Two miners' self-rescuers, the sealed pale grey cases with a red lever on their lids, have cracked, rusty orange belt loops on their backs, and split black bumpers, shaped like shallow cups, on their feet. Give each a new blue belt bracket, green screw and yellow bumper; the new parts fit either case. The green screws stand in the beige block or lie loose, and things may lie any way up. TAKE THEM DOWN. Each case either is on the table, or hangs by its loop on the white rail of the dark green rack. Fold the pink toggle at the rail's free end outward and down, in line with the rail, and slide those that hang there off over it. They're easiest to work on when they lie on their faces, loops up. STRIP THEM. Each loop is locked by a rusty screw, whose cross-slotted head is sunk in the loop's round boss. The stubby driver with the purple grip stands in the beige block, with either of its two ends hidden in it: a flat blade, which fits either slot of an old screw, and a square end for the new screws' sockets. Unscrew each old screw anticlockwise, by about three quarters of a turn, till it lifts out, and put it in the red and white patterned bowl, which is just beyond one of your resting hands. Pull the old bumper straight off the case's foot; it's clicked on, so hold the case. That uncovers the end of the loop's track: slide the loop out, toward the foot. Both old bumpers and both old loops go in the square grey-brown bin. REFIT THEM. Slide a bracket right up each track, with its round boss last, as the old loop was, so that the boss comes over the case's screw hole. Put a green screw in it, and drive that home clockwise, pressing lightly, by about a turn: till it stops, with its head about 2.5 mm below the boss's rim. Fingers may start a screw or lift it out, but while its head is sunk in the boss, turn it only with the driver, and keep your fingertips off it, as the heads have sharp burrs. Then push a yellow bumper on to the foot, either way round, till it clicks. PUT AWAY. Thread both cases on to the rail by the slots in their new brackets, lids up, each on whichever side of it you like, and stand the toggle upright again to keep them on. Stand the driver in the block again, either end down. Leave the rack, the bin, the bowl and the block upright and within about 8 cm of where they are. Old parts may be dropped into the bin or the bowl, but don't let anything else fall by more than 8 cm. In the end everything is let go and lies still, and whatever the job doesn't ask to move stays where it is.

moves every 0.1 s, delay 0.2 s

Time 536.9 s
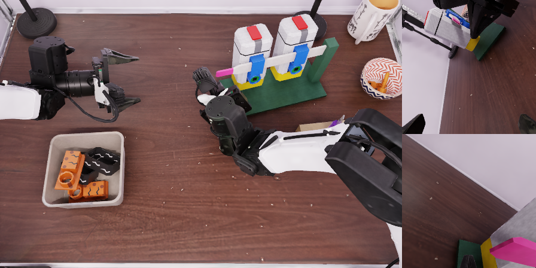C565 R509659360489529595581448525000 L462652358593526526495579440093

R498452509504499506500
R498448510504499507500
R498448510504499507500
R498450510504499506500
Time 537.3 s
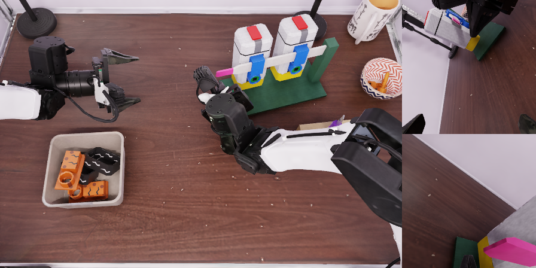C565 R510657360490531595581447526000 L462652358593526526495579440093

R499452510504499506500
R500453509504499506500
R501452510505499507500
R502448511505499508500
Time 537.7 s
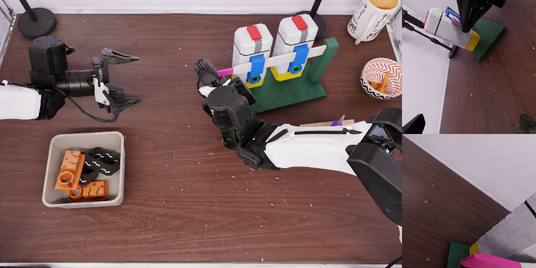C565 R510653361490532594580446527000 L462652358593526526495579440093

R502446512507499509500
R502445513508500510500
R502447513508501510500
R502451513508501510500
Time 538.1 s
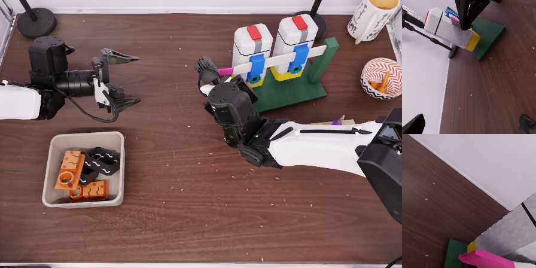C565 R511651360489534594579446529000 L462652358593526526495579440093

R502453513508501510500
R501453513508501510500
R501453513508501510500
R502453513508501510500
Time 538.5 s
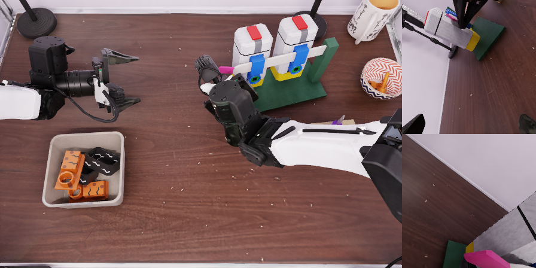C565 R511650360489534593579446529000 L462652358593526526495579440093

R501455513508502510500
R500464510507502508500
R501481506505502505500
R503501501
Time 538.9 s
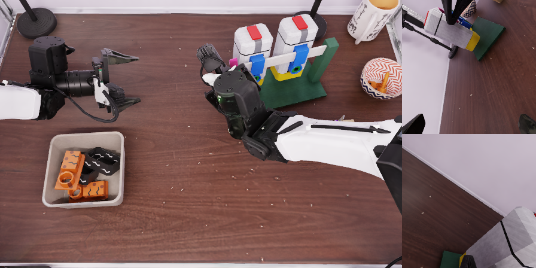C565 R510638363486527595583451526000 L462652358593526526495579440093

R504515498498501497500
R502519497496501495500
R500521495495499495500
R499521495495499495500
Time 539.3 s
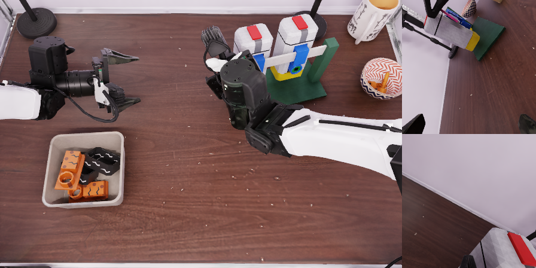C565 R511633365487521597586454522000 L462652358593526526495579440093

R499521495495499495500
R500520495496499495500
R500520495496499495500
R500520496496499495500
R501519496496500495500
R501519497496500495500
R502519497496500495500
R502518498496500496500
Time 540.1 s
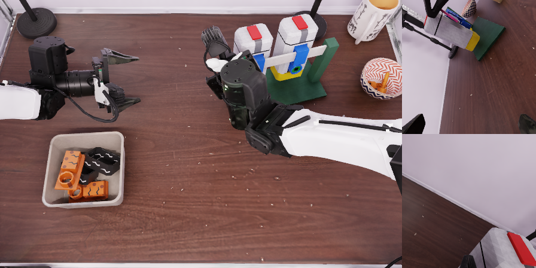C565 R511633365487521597586454522000 L462652358593526526495579440093

R502517499496500496500
R501515499496500497500
R502512500497500498500
R501486505503501504500
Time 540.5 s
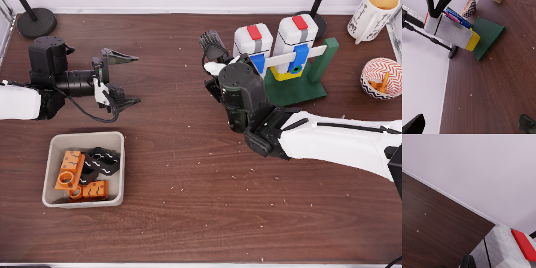C565 R511641362487528595582449526000 L462652358593526526495579440093

R497460509509502510500
R494453509511501513500
R491454508510500512500
R491455508510500512500
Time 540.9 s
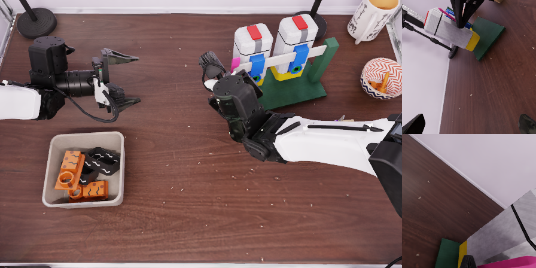C565 R513650362490536593578445529000 L462652358593526526495579440093

R492456508510500512500
R494460507509501511500
R498467506508502509500
R500482504505502505500
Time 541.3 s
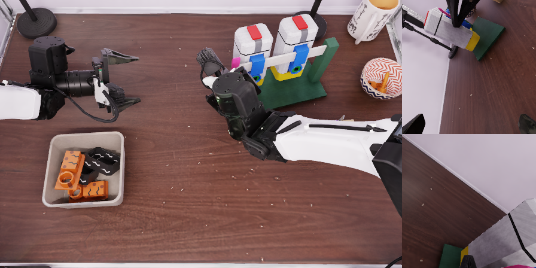C565 R511643362487531594581449528000 L462652358593526526495579440093

R502510500
R501530498494499494500
R498534496493497493500
R497534496493497493500
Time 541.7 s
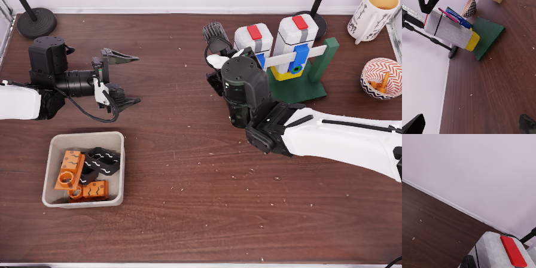C565 R512629365488519597587455520000 L462652358593526526495579440093

R497532495493497493500
R498527495494497494500
R499520495495498495500
R499519496496498495500
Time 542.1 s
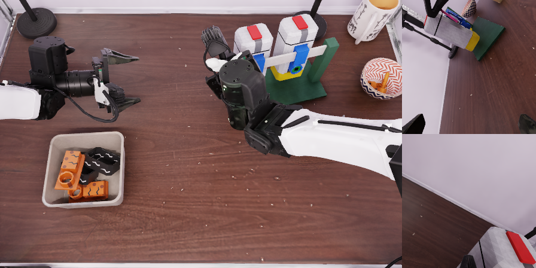C565 R511633365488521597586454521000 L462652358593526526495579440093

R500518496496498495500
R501518496496499495500
R501517497496499495500
R502516497496500495500
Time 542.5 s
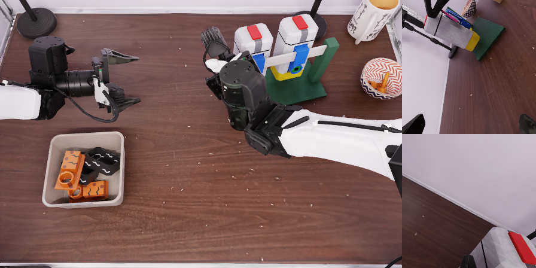C565 R511633365486521597586455522000 L462652358593526526495579440093

R502516498496500495500
R502515498496500495500
R503514498495500494500
R504499501498501497500
R501465506505502504500
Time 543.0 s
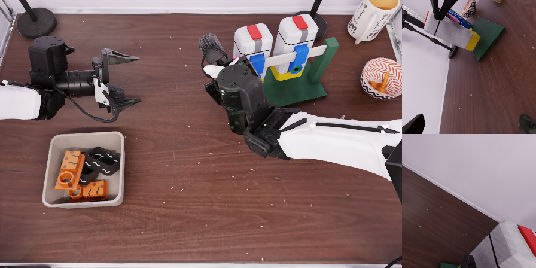C565 R511644362487531594581449529000 L462652358593526526495579440093

R498446509509502509500
R496437511511502511500
R495431512513502513500
R493425513514503515500
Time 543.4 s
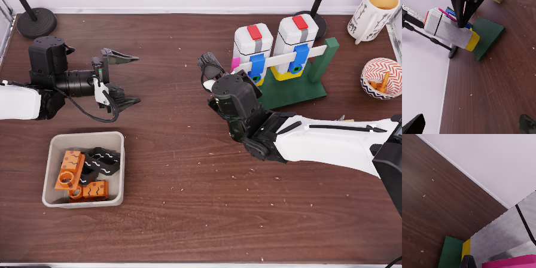C565 R513651360489539591576444533000 L462652358593526526495579440093

R489424511515503515500
R485425509515503515500
R481427507515503516500
R478430505515503516500
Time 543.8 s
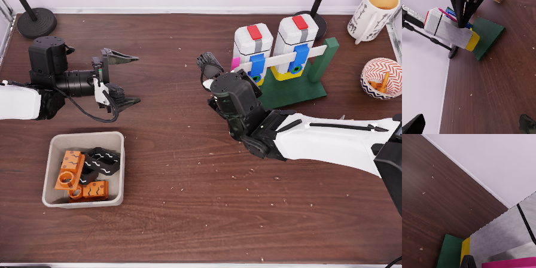C565 R513649361490540591576444533000 L462652358593526526495579440093

R474436503515502516500
R472442502514502516500
R476449503513502515500
R480454505512502514500
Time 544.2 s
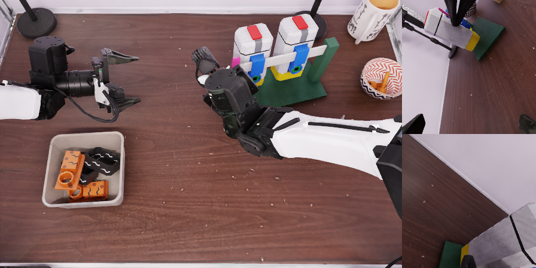C565 R509645360489537592577444531000 L462652358593526526495579440093

R485457506511502513500
R487456507511502513500
R487452507511502514500
R487451507512502514500
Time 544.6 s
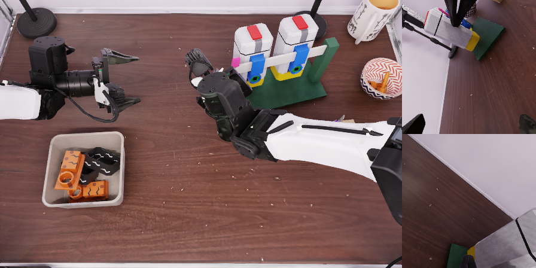C565 R507646360489537592577444531000 L462652358593526526495579440093

R487451507512502514500
R487452507511502514500
R488454507511502514500
R492463505509501512500
R497474503506501508500
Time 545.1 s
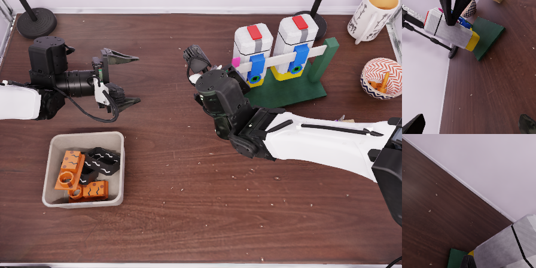C565 R504640361488532594580447528000 L462652358593526526495579440093

R500482502504501505500
R500486501503500504500
R500488500502500503500
R500490500
